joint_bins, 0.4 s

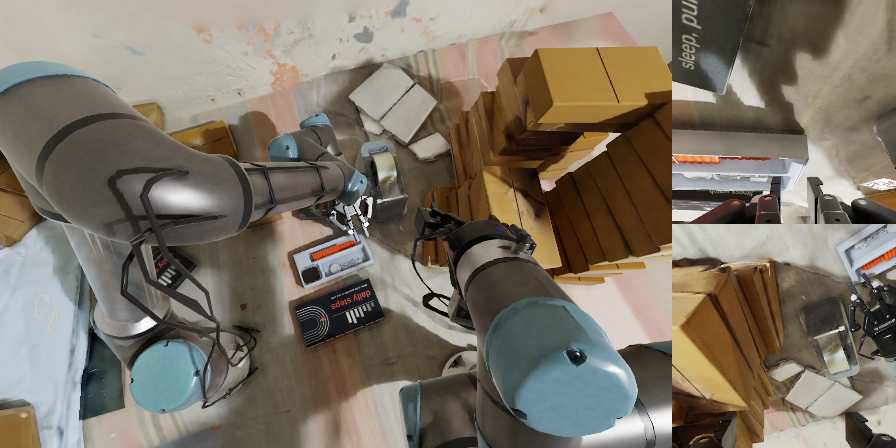R joints 105 -141 137 -128 -107 19, 281 -174 331, 70 -12 -71, 18 98 1, 87. L joints 55 -59 108 -107 -139 128, 346 -25 32, -71 -43 -55, 52 -85 -1, 24. Camera 81 2 761, 37 5 -93, 7 -100 -3

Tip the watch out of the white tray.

128 128 128 128 128 128 253 128 130 128 125 128 128 72
